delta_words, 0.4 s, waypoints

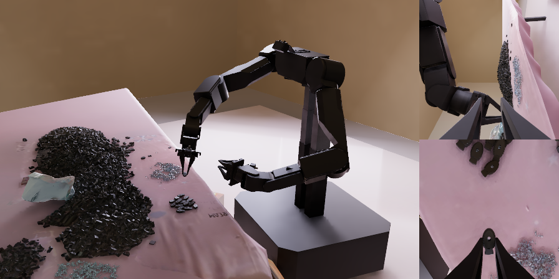R -97 732 1626, -15 95 -28, -99 -15 2, 14. L 46 709 1650, -70 -10 71, -10 99 4, 23. Camera 791, 0 34 94, 100 0 0

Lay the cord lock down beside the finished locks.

R right 3 down 23 near 13 tipnear 5 cw 5 tipright 3 close 14 L right 1 up 7 near 1 tipleft 1 open 1
